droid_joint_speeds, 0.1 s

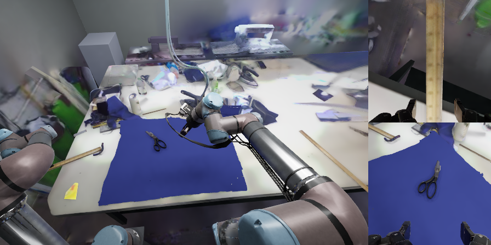R joints 97 -98 114 -126 -69 137, 466 -19 281, 27 38 -88, 81 -58 0, 75. L joints 131 -52 78 -114 -99 108, 474 827 57, 7 -16 -98, 92 39 0, 59. Camera -103 14 969, 67 -4 -74, -8 -100 -2

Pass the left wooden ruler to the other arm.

[0.00, 0.00, 0.00, 0.00, 0.00, 0.00, 0.15, 0.00, 0.03, 0.03, -0.06, 0.00, 0.00, 0.31]
